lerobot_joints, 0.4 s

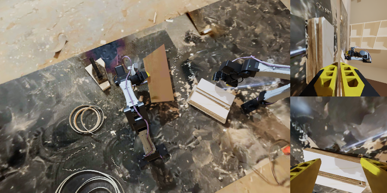R joints 40 90 66 -60 3 83, 228 -216 107, 11 2 -99, -67 -74 -9, 89. L joints -3 131 104 -49 72 -10, 457 217 149, 2 -95 -30, -6 -30 95, 4. Camera 114 395 1023, 25 -11 -96, -42 -91 0
{"right_j1.pos": 40.4, "right_j2.pos": 90.2, "right_j3.pos": 66.0, "right_j4.pos": -60.2, "right_j5.pos": 3.0, "right_j6.pos": 82.9, "right_grip.pos": 94, "left_j1.pos": -3.3, "left_j2.pos": 130.6, "left_j3.pos": 103.6, "left_j4.pos": -49.3, "left_j5.pos": 71.9, "left_j6.pos": -10.5, "left_grip.pos": 4}

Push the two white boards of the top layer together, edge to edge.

{"right_j1.pos": 38.2, "right_j2.pos": 94.4, "right_j3.pos": 62.0, "right_j4.pos": -56.8, "right_j5.pos": 0.0, "right_j6.pos": 94.1, "right_grip.pos": 93, "left_j1.pos": -3.4, "left_j2.pos": 128.6, "left_j3.pos": 103.4, "left_j4.pos": -48.5, "left_j5.pos": 72.4, "left_j6.pos": -11.4, "left_grip.pos": 0}
